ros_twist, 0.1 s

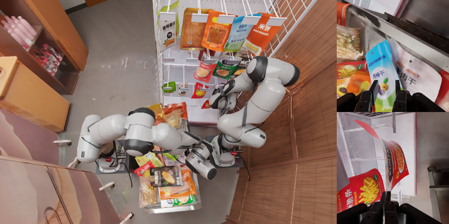R 414 -406 101, 32 13 -94, -94 19 -30, 3. L -33 -133 84, 49 29 -82, -72 -39 -57, 32. Camera -244 9 1275, 42 -3 -91, -5 -100 1

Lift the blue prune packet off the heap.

right_twist: {linear: {x: 0.000, y: 0.000, z: 0.000}, angular: {x: 0.00, y: 0.00, z: 0.00}}
right_gripper: {position: 0.000}
left_twist: {linear: {x: 0.000, y: 0.000, z: 0.000}, angular: {x: 0.00, y: 0.00, z: 0.00}}
left_gripper: {position: 0.032}
